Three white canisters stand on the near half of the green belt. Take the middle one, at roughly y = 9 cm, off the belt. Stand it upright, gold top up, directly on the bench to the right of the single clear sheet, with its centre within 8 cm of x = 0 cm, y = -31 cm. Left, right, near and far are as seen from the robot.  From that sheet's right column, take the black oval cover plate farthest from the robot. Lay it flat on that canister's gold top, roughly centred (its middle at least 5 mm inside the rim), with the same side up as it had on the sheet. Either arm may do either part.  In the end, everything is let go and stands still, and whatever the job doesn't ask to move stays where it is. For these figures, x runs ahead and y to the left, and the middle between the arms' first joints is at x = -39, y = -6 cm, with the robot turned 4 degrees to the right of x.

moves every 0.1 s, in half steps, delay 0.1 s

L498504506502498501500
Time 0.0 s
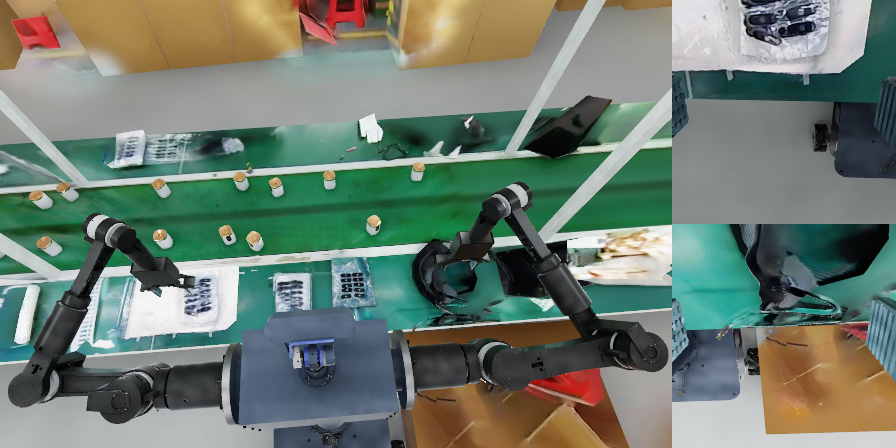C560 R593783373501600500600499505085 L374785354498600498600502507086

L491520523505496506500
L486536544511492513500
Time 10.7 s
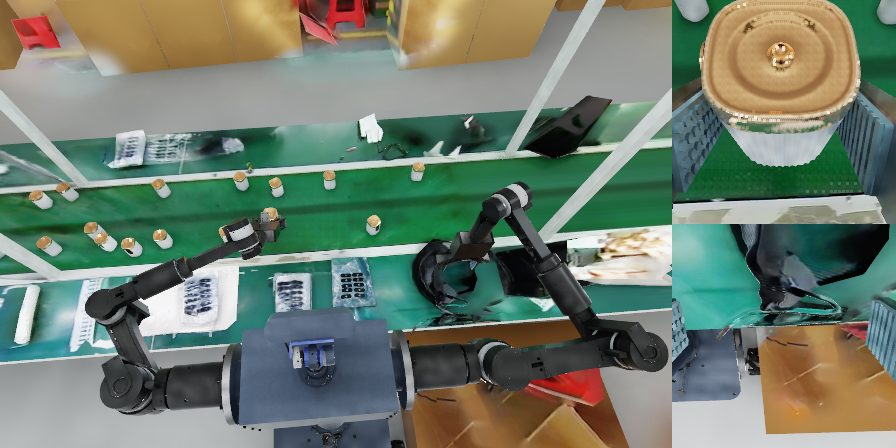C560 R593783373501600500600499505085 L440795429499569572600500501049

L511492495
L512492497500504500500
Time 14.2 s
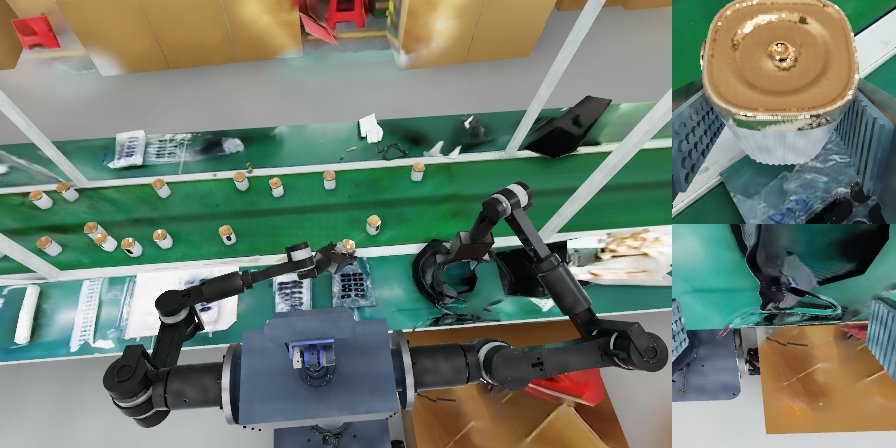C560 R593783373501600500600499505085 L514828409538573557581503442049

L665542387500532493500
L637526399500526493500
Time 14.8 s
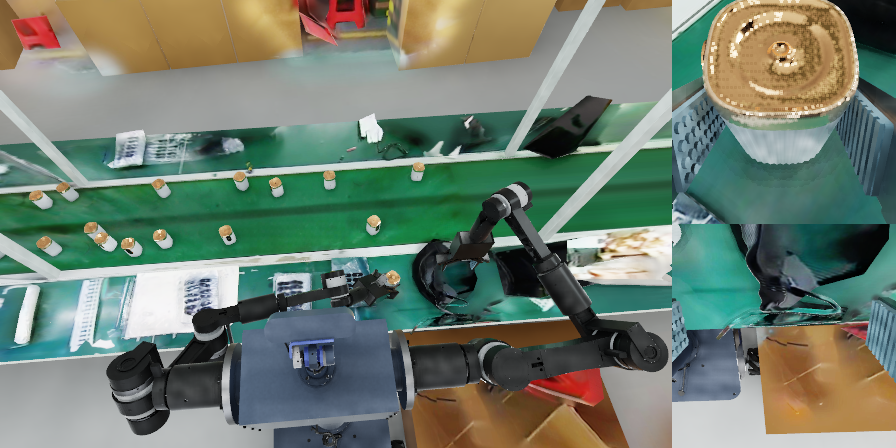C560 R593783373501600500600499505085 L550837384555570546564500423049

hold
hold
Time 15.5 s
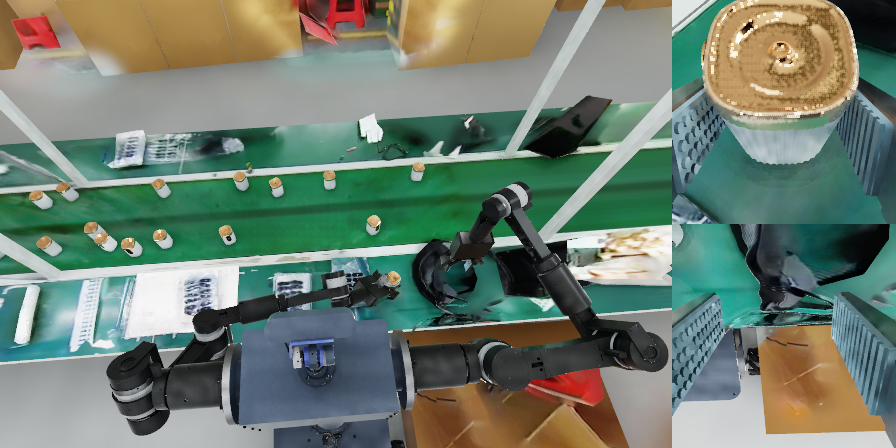C560 R593783373501600500600499505046 L550837384555569546564500423049

R500500500500500500490 L500506500
L500504500
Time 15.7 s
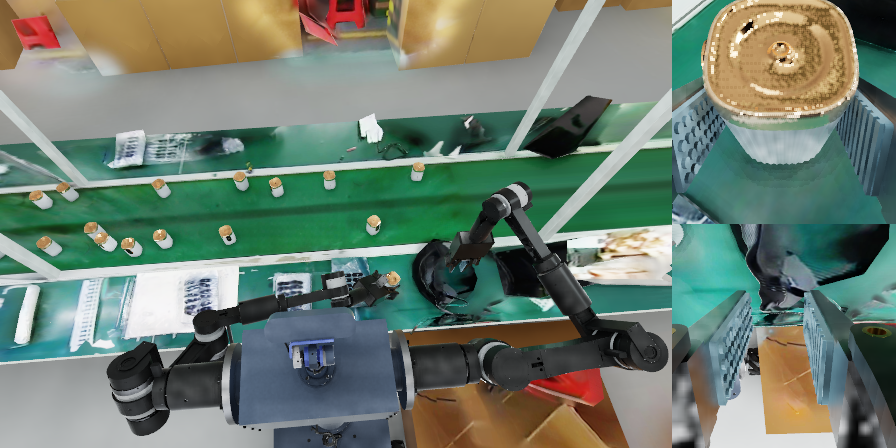C560 R593783373501600500600499505027 L550838384555570546564500423049

L501504498
hold
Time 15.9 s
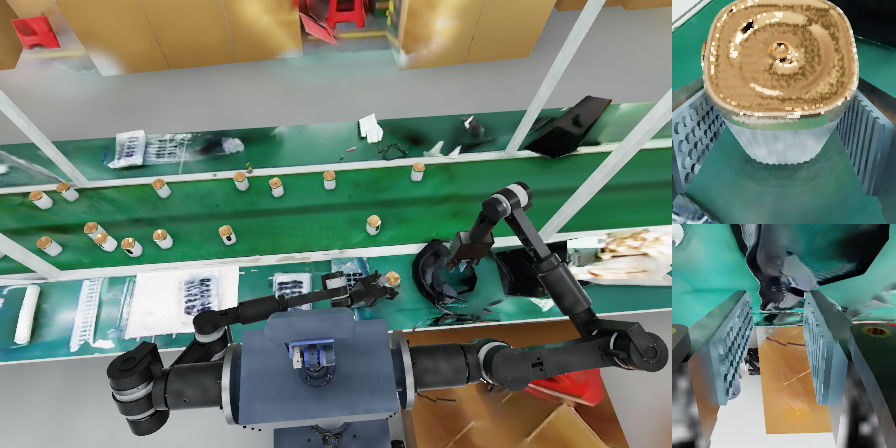C560 R593783373501600500600499505027 L550838384555570546564500423049

L500504500
L500504500
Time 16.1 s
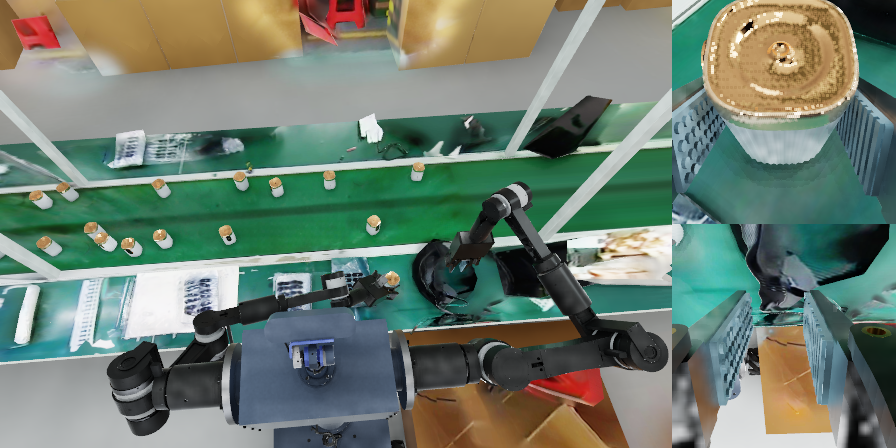C560 R593783373501600500600499505027 L550839384555570546564500423049

L500504500
L500506500
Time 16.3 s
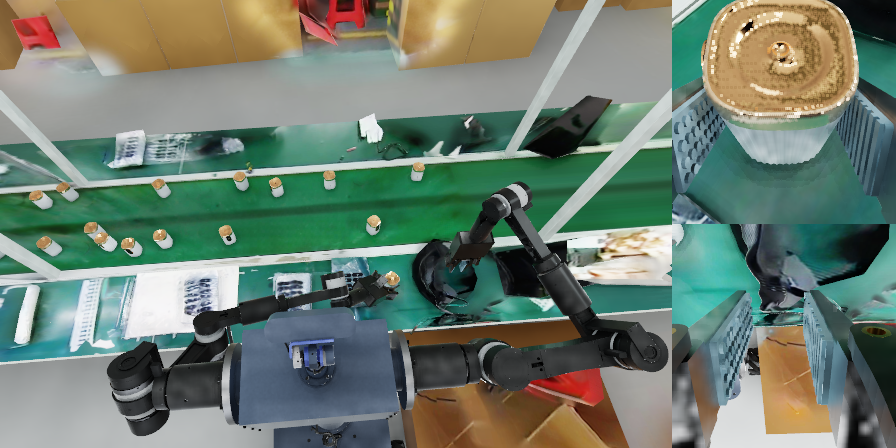C560 R593783373501600500600499505027 L550839384555570546564500423049

L500506500
L500506500
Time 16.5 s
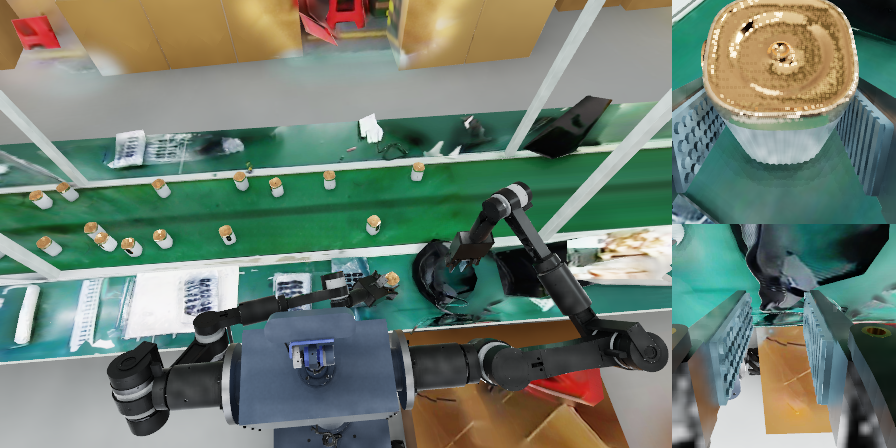C560 R593783373501600500600499505027 L550840384555570546564500423049

L501504498
L501504498
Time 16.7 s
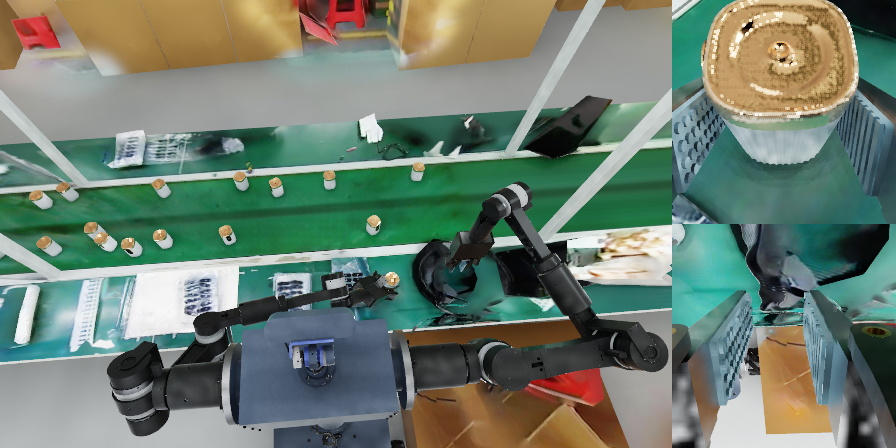C560 R593783373501600500600499505027 L550840384555570546564500423049

L500506500
L500506500
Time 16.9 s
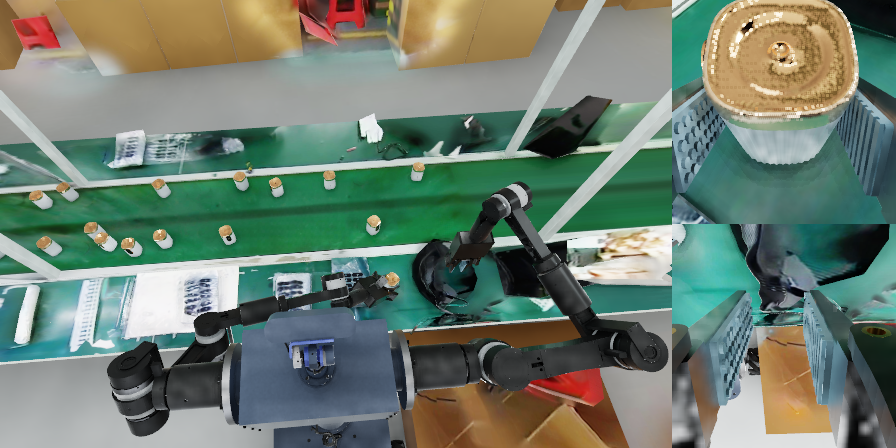C560 R593783373501600500600499505027 L550841384555570546564500423049

hold
L500502500
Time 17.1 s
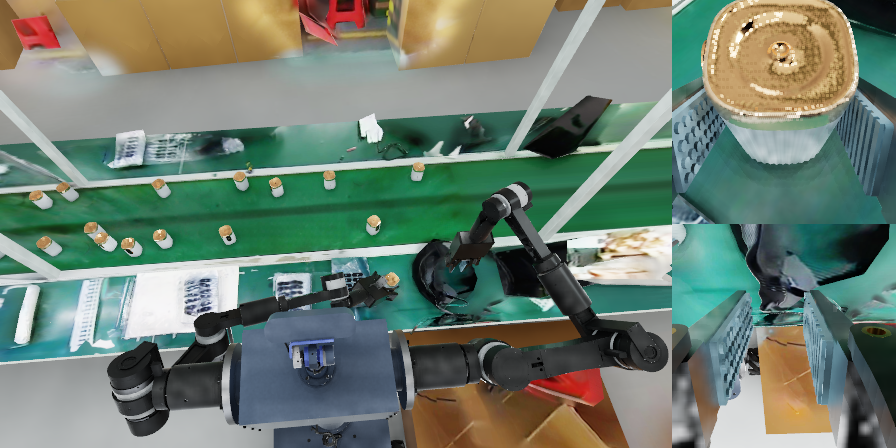C560 R593783373501600500600499505027 L550841384555570546564500423049

L500504500
L501506498
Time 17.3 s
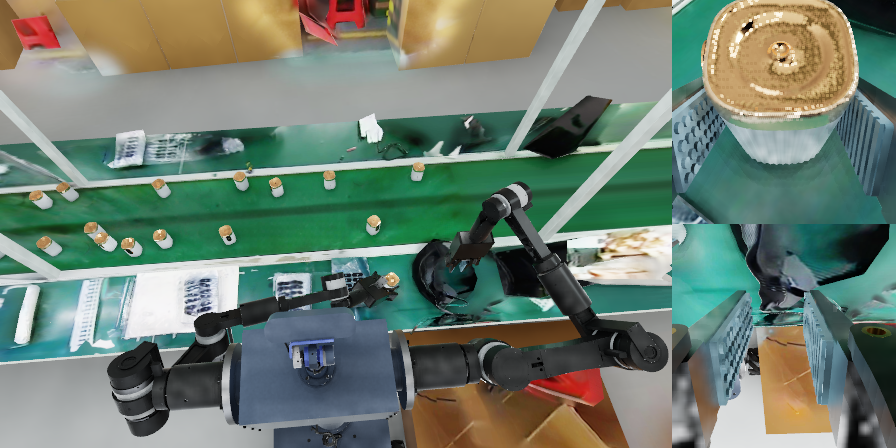C560 R593783373501600500600499505027 L550841384555570546564500423049

hold
L498504499
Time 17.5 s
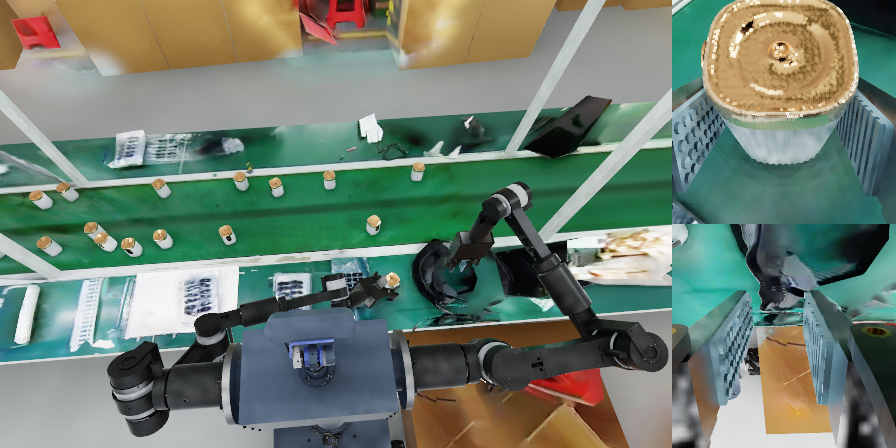C560 R593783373501600500600499505027 L550842384556569546564500423049

L500500500
hold
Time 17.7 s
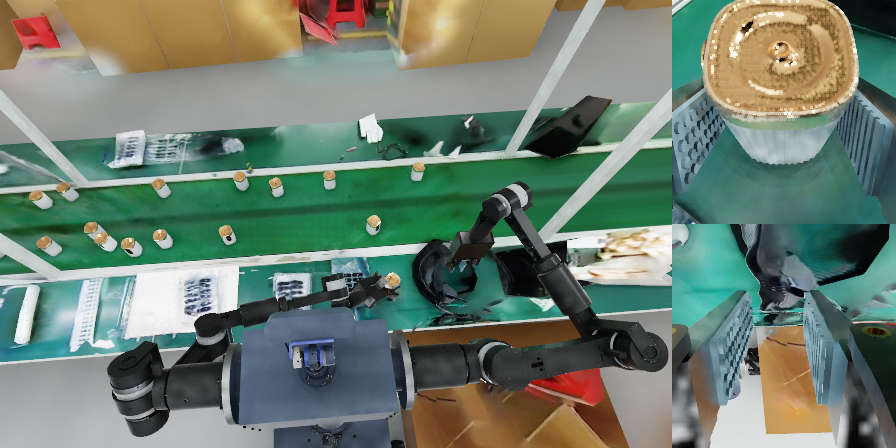C560 R593783373501600500600499505027 L551841384556569546564500423049

hold
hold
L500502500500500500524
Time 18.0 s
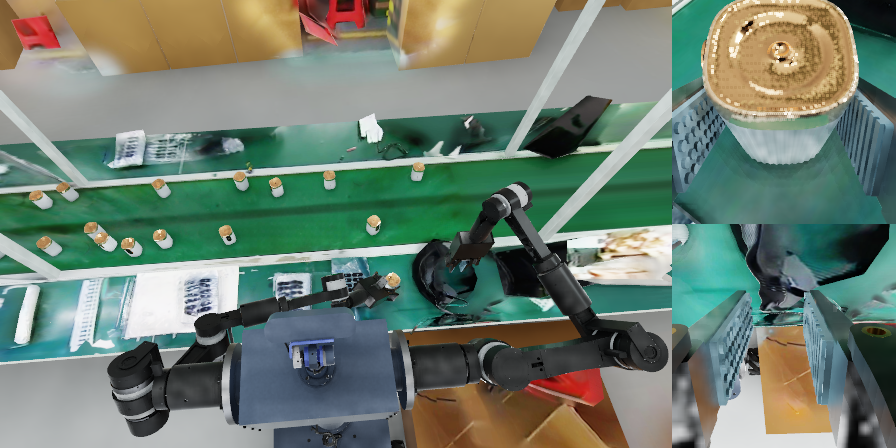C560 R593783373501600500600499505027 L551842384556569546564500423049

L500502500500500500524
L500500500500500500519
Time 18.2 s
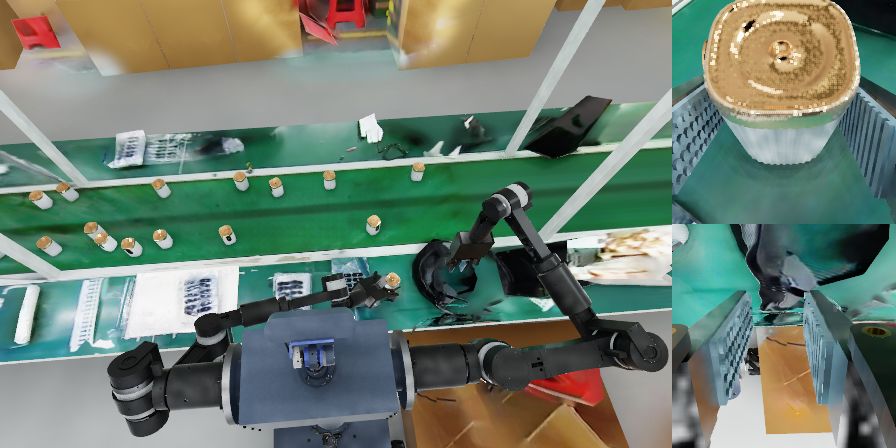C560 R593783373501600500600499505027 L550842384556569546564500423060

L500500500500500500505
hold
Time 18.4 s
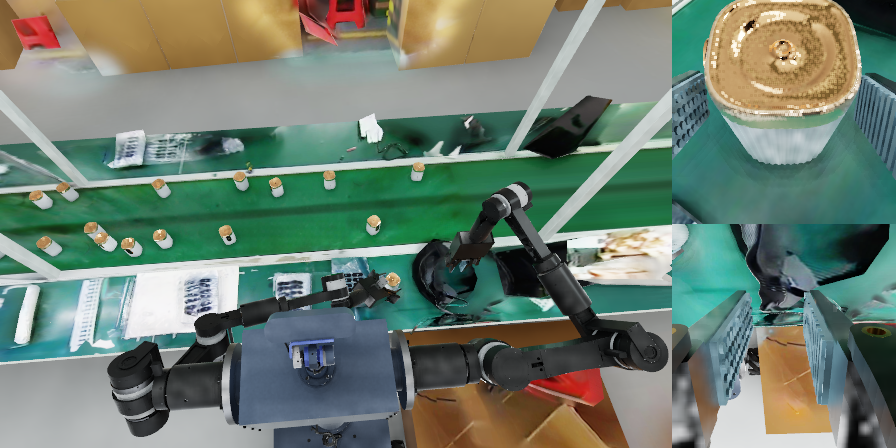C560 R593783373501600500600499505027 L550842384555569546564500423071

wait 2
L482480487
L467458471
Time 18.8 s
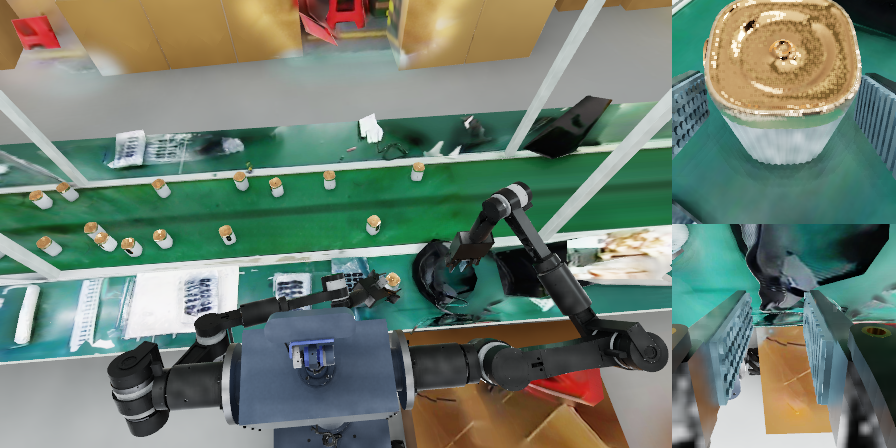C560 R593783373501600500600499505027 L550840382556569546563501423071

L434446485498496503500
L411442500493490507500
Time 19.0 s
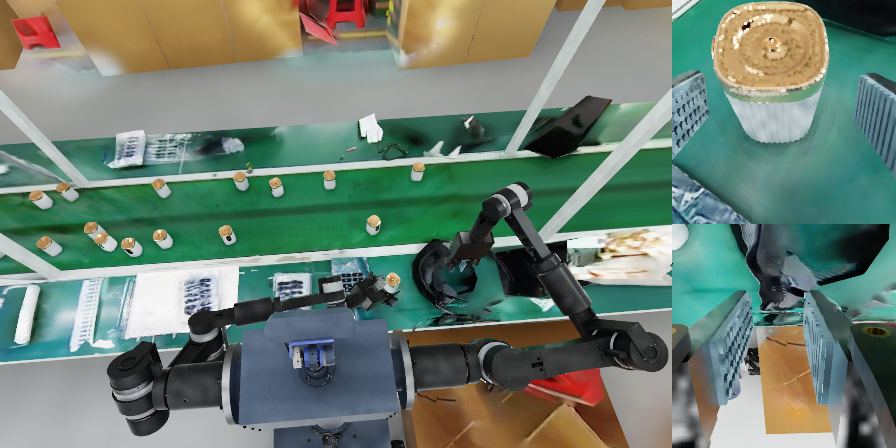C560 R593783373501600500600499505027 L546836380555569546564500423071

L403442505491488509500
L406440501491488509500
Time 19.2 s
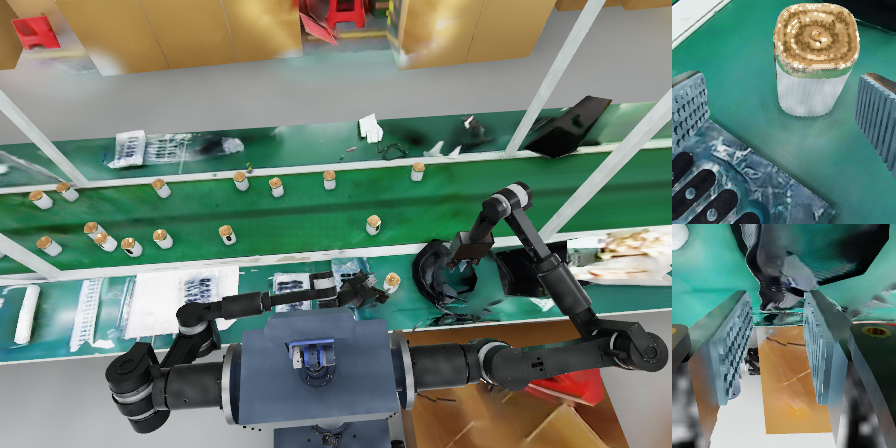C560 R593783373501600500600499505027 L534828380550573546568500426071

L404438503491488509500
L406438504493488507500
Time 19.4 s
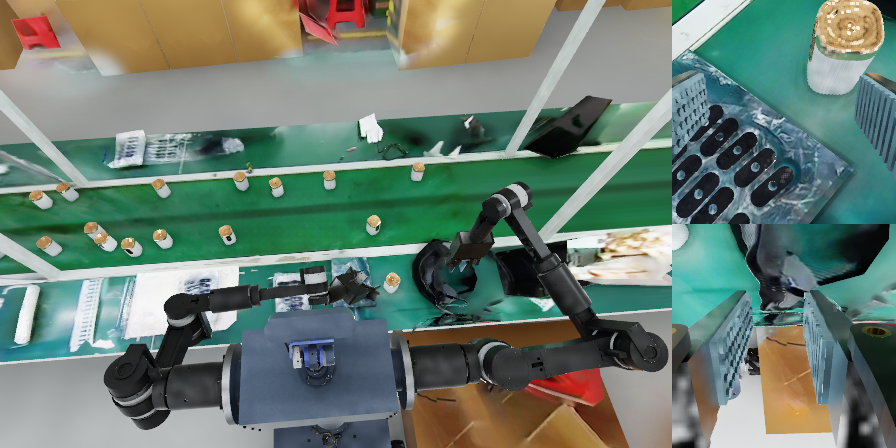C560 R593783373501600500600499505027 L524821380546576546571499429071

L403436505493488507500
L404436503491488509500
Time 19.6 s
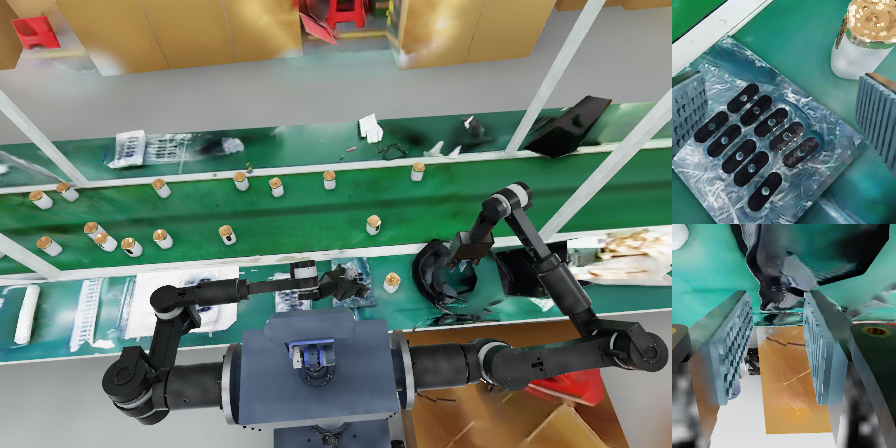C560 R593783373501600500600499505027 L516816380543578545573499432071

L406438504491488509500
L404436503493488507500
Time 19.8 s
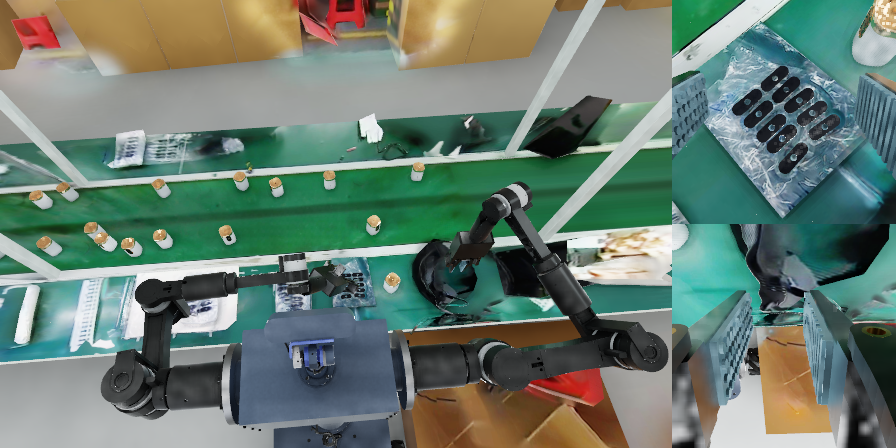C560 R593783373501600500600499505027 L503808380538582544577499436071

L404436503493488507500
L406438504490488507500
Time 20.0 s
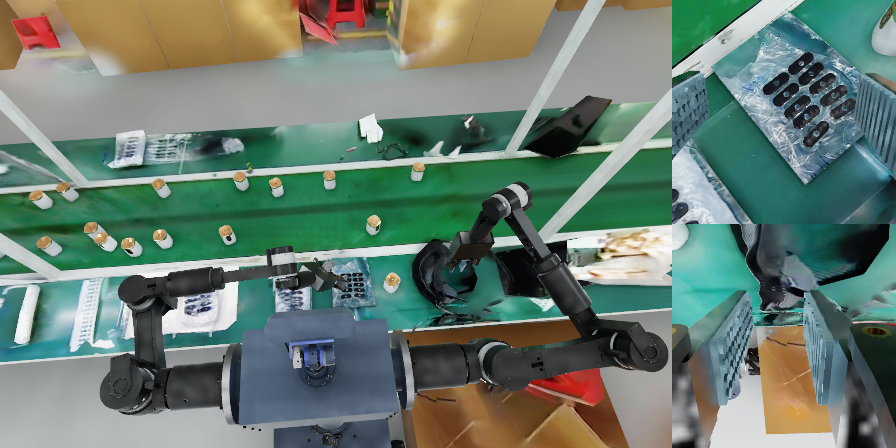C560 R593783373501600500600499505027 L493801380534584543580499440071

L404436503490488507500
L406436501493486507500
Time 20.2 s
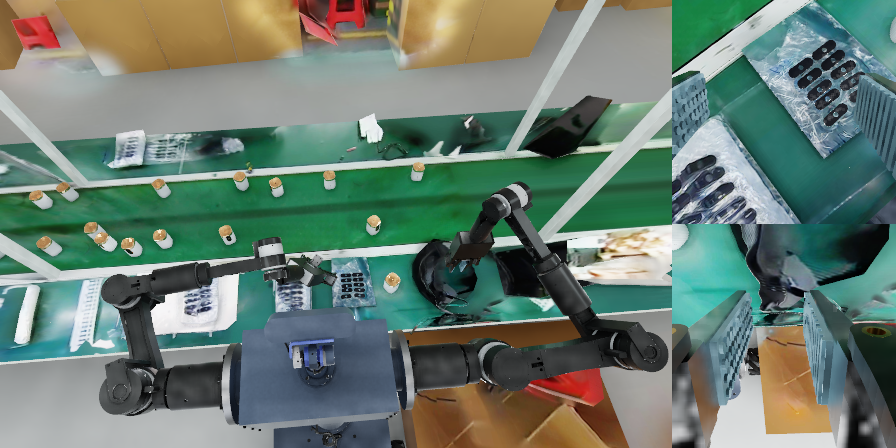C560 R593783373501600500600499505027 L486796380530586541582499442071

L408436501493486507500
L406436501493488507500
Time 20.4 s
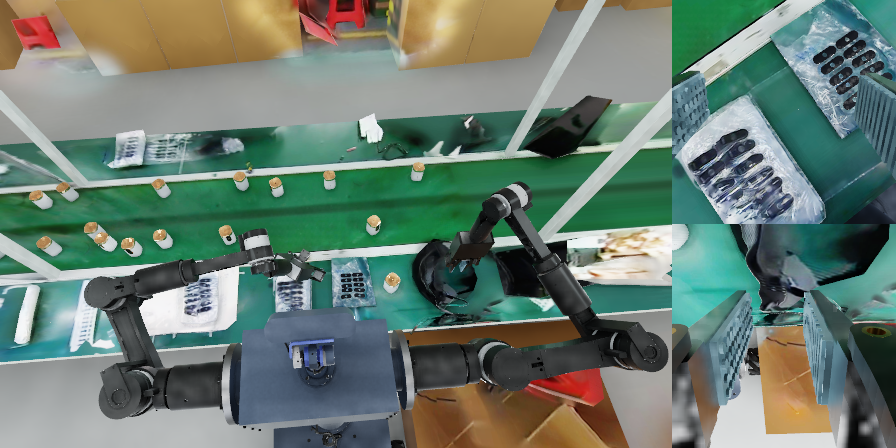C560 R593783373501600500600499505027 L473788380525588540585500447071

L444462502495492504500
L488490503
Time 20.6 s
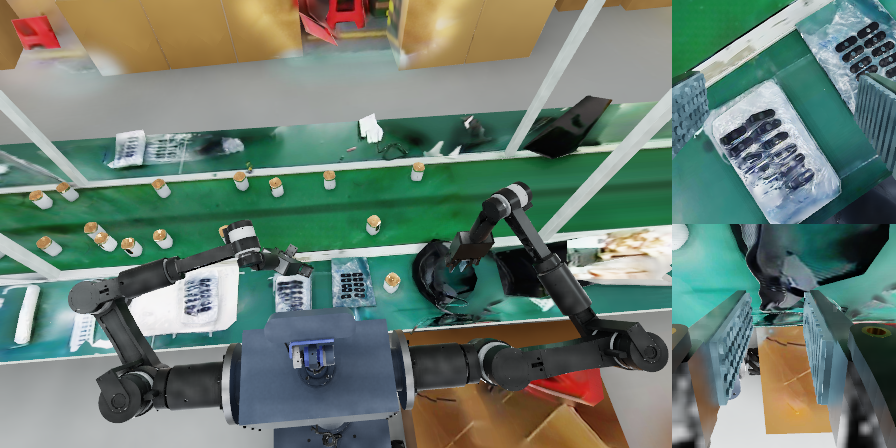C560 R593783373501600500600499505027 L465783380521590539587501451071

hold
hold
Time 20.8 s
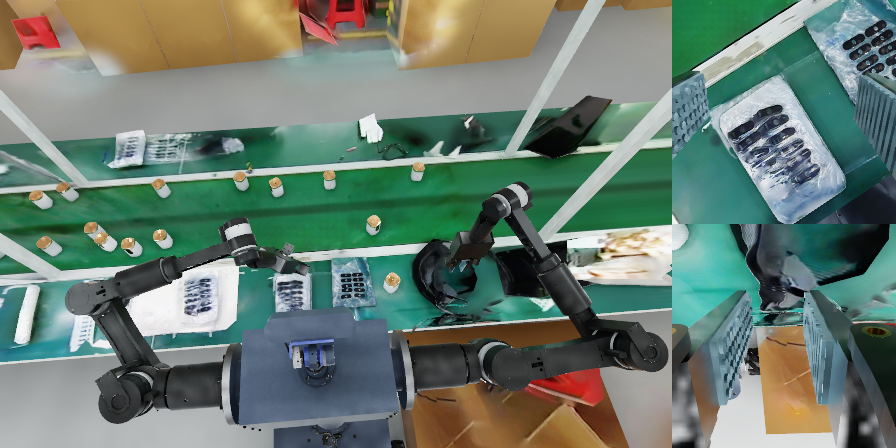C560 R593783373501600500600499505027 L465783380521590539587501451071

hold
R498502503500496500500
R491508516500488497500
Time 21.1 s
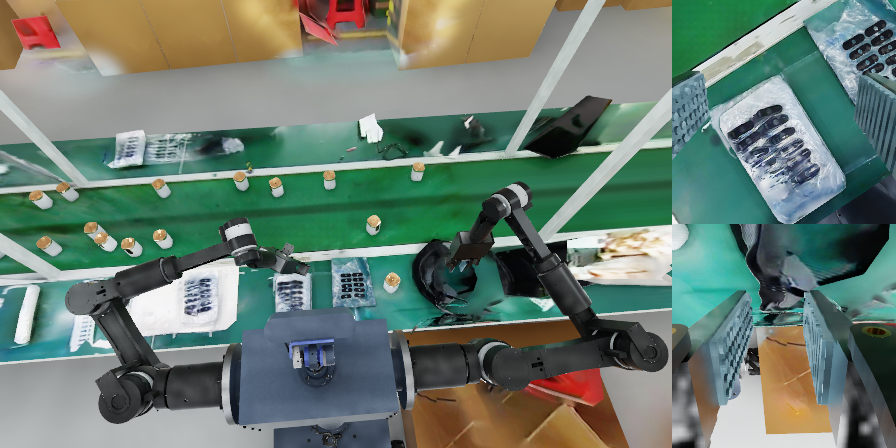C560 R593783373501600500600499506027 L465783380521590539587501451071

R481516530500478497500
R469526544498466496500
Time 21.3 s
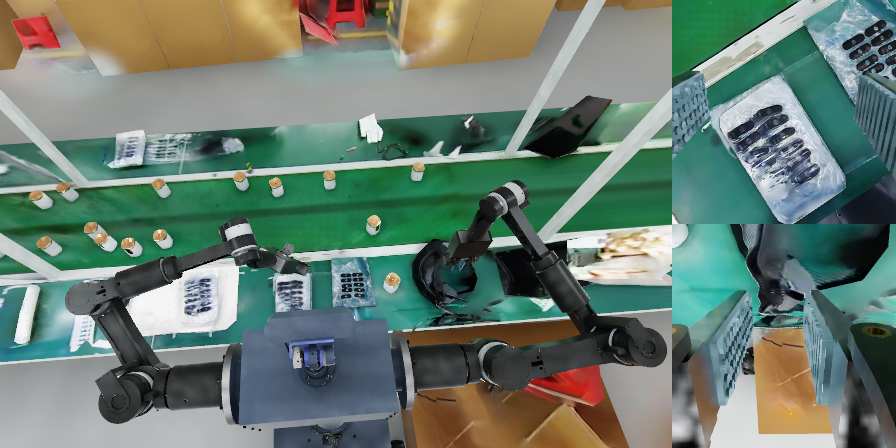C560 R591784376502600500599498514027 L465783380521590539587501451071

R456538555499458494500
R440550560499450494500
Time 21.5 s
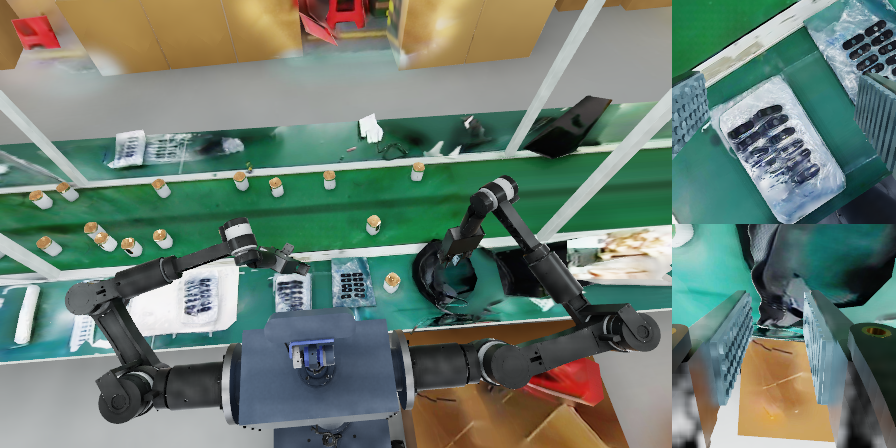C560 R588787380503600500597497525027 L465783380521590539587501451071

R424560561496442495500
R408570557495438497500
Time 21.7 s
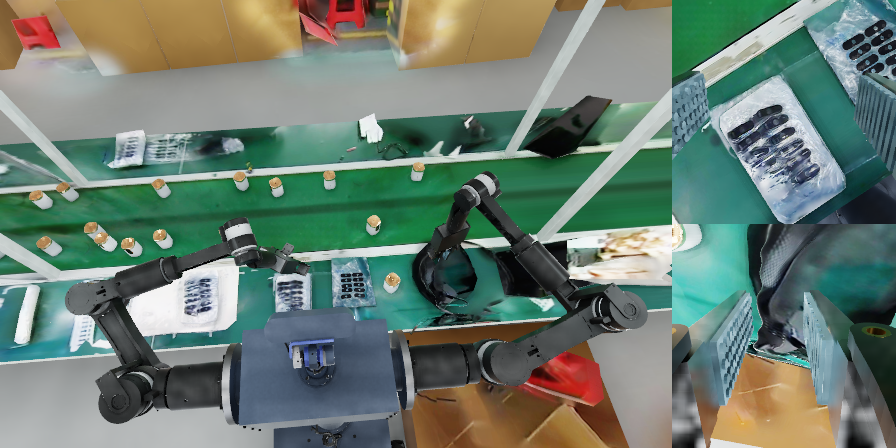C560 R580794389506600501587495550027 L465783380521590539587501451071

R395576550497436498500
R382584538496432499500
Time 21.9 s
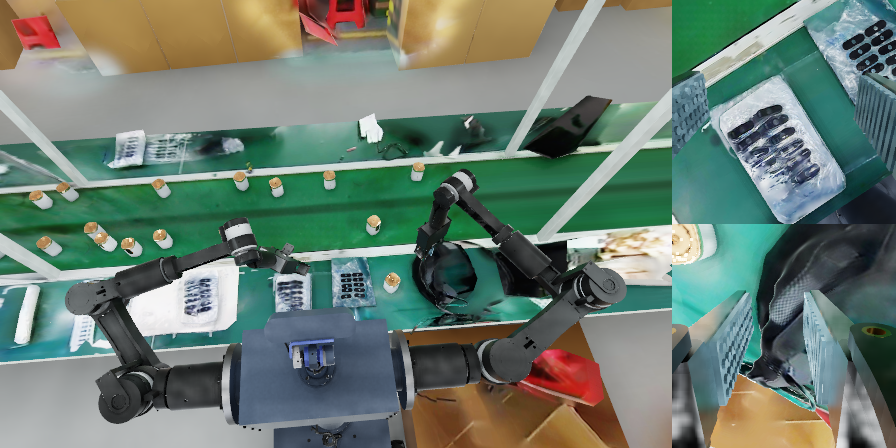C560 R569802394506600501572495569027 L465783380521590539587501451071

R372588524494432501500
R364590511496436502500
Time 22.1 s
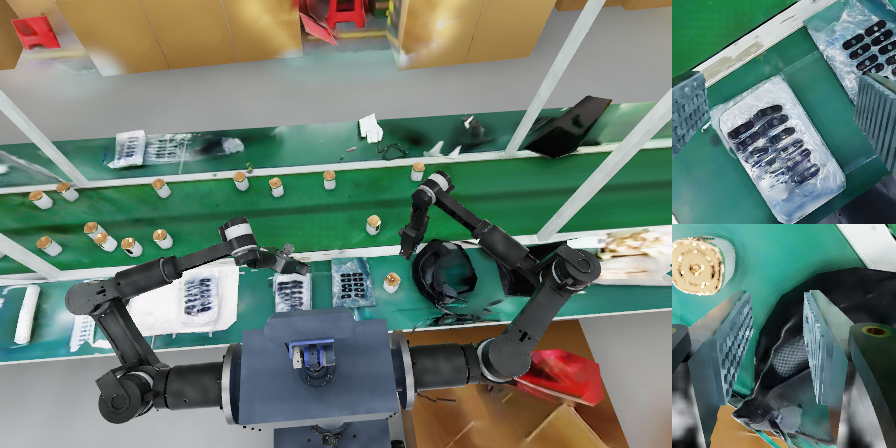C560 R555811398506600501551497586027 L465783380521590539587501451071

R365586497497440505500
R371578484497442505500
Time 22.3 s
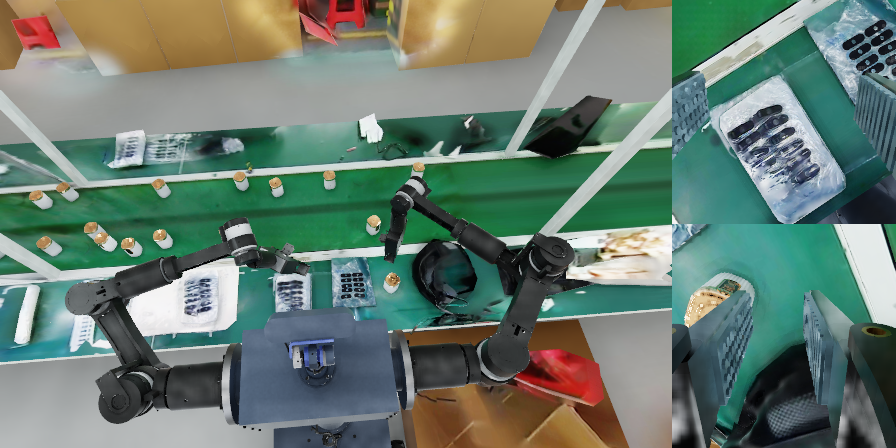C560 R545818398505600501536498593027 L465783380521590539587501451071

R386566477497452505500
R400554475498460506500
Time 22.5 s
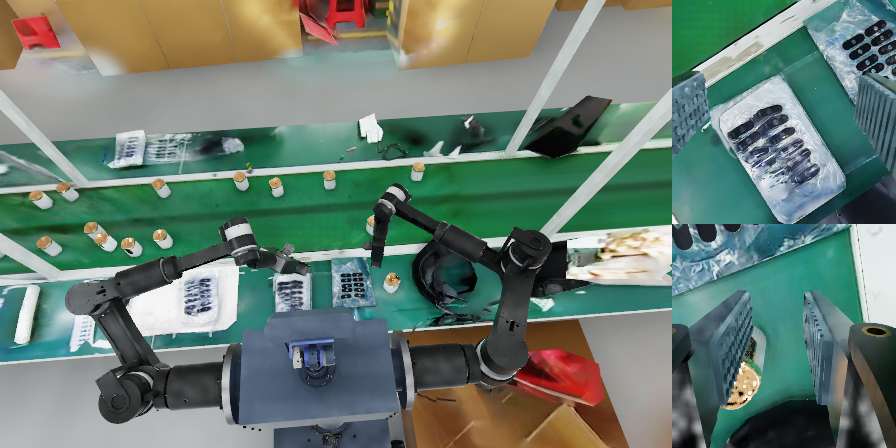C560 R532826397503600500516499599027 L465783380521590539587501451071

R427538478499470504500
R457522484499484502500
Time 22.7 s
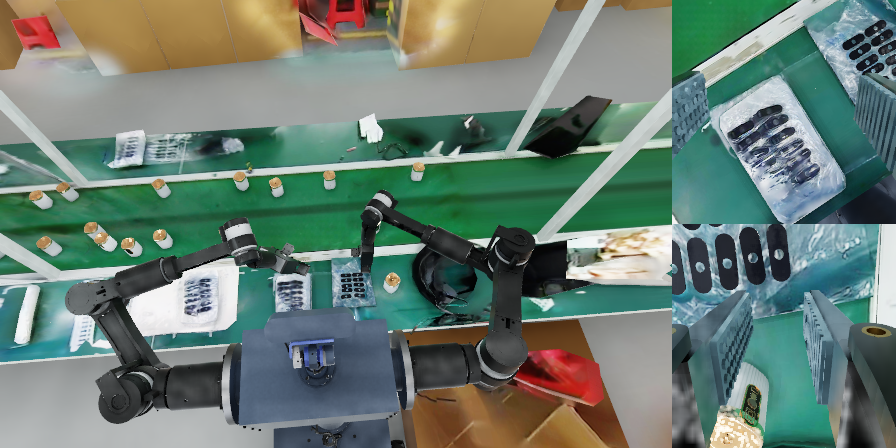C560 R521832394500600500500500600027 L465783380521590539587501451071

R485508494
hold
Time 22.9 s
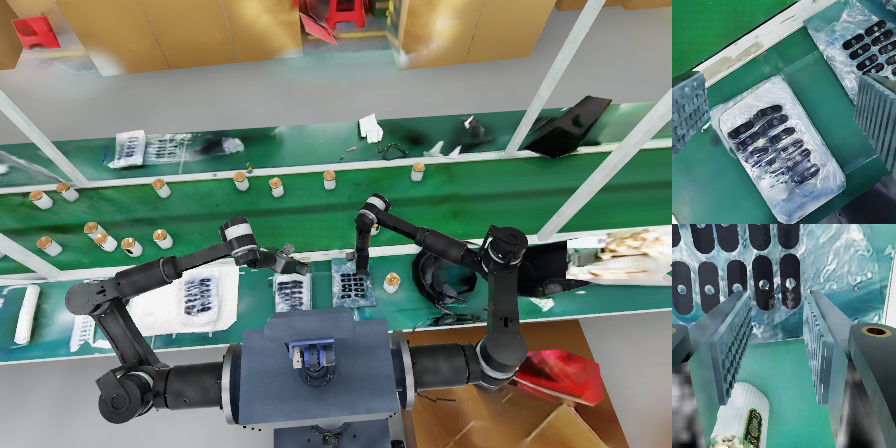C560 R519833393500600500498500600027 L465783380521590539587501451071

hold
hold
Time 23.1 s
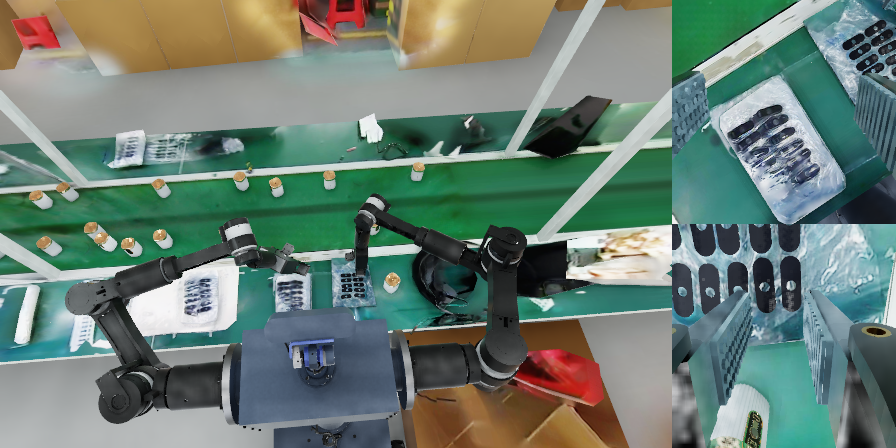C560 R519833393500600500498500600027 L465783380521590539587501451071

hold
R499526502500496500500
R494574501500492500500
R493584495500492500500
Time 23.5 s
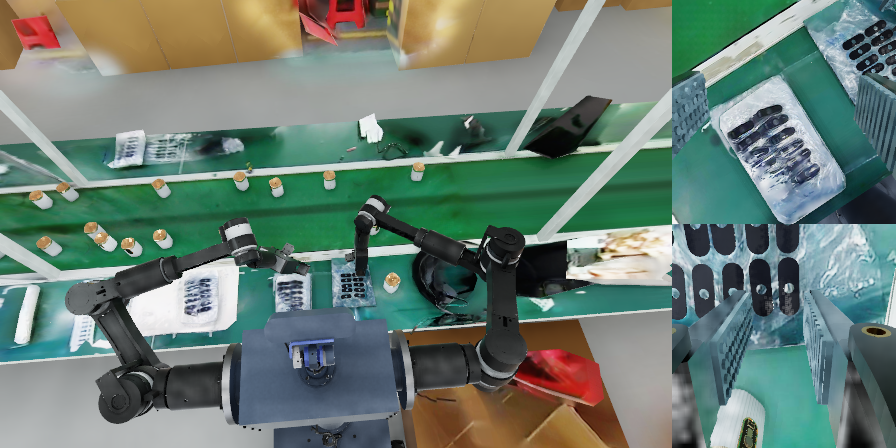C560 R518840393500600500495500600027 L465783380521590539587501451071

R496546492
R499510494
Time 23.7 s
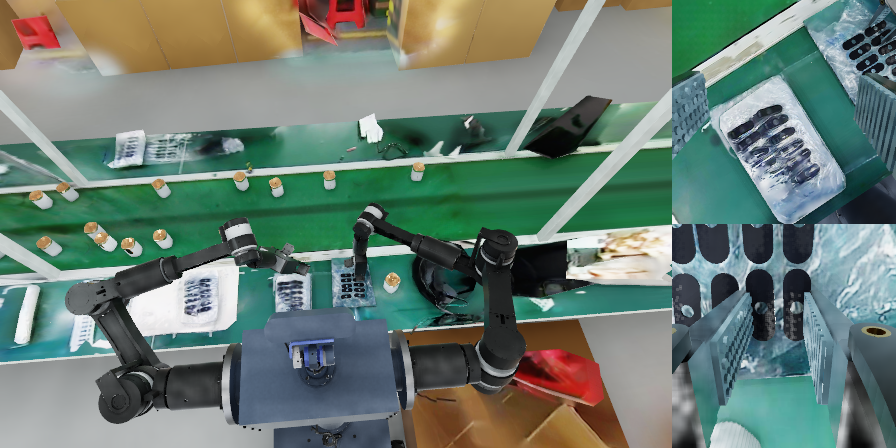C560 R518845392500600499493501600027 L465783380521590539587501451071

hold
hold
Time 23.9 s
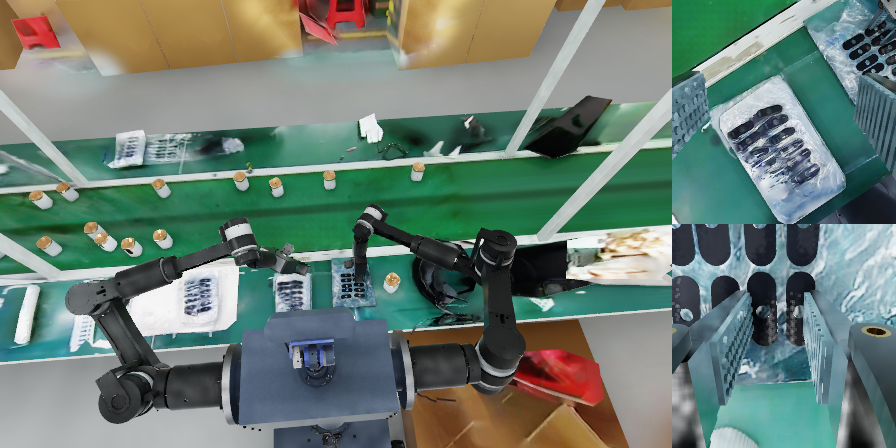C560 R518846392500600499493501600027 L465783380521590539587501451071

hold
R500502500500500500484
R500504500500500500484
R500504500500500500491
